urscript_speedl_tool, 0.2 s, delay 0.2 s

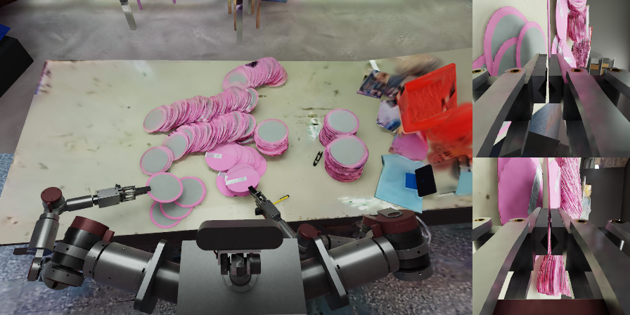R 51 1167 540, -46 33 82, -14 -94 30, 2. L -418 1153 539, 86 35 37, 32 -94 14, 2. Camera 1267, -1 85 52, 100 2 0

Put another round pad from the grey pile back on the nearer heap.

speedl(in_tool([-0.003, -0.086, 0.008, 0.15, -0.02, 0.04]), a=5) # right
rq_move(202) # right
speedl(in_tool([0.000, 0.000, 0.000, 0.00, 0.00, 0.00]), a=5) # left
rq_move(255) # left
